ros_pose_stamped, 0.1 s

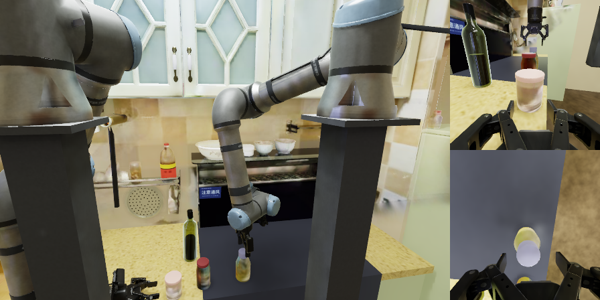R 394 -172 145, 0 -2 -100, -99 -12 0, 87. L 338 210 51, 24 -95 -22, -97 -25 0, 62. Camera -435 53 815, 96 -16 -23, -16 -99 0
right_pose: {position: {x: 0.3936, y: -0.1717, z: 0.1454}, orientation: {x: 0.750, y: -0.662, z: 0.005, w: 0.008}}
right_gripper: {position: 0.0873}
left_pose: {position: {x: 0.3378, y: 0.2099, z: 0.0509}, orientation: {x: 0.617, y: -0.478, z: 0.494, w: 0.384}}
left_gripper: {position: 0.0622}

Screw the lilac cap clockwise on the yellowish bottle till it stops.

right_pose: {position: {x: 0.3619, y: -0.1585, z: 0.2110}, orientation: {x: 0.760, y: -0.643, z: 0.072, w: 0.064}}
right_gripper: {position: 0.0871}
left_pose: {position: {x: 0.3379, y: 0.2099, z: 0.0509}, orientation: {x: 0.617, y: -0.477, z: 0.494, w: 0.383}}
left_gripper: {position: 0.0625}
